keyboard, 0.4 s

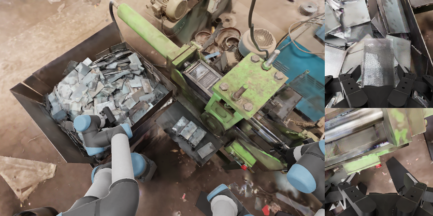R 536 849 69, -1 100 -2, 37 -2 -93, 85. L -297 1029 318, 27 91 32, 55 13 -83, 68. Camera 1153, -1 93 36, 100 1 0

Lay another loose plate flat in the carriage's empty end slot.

L> x14
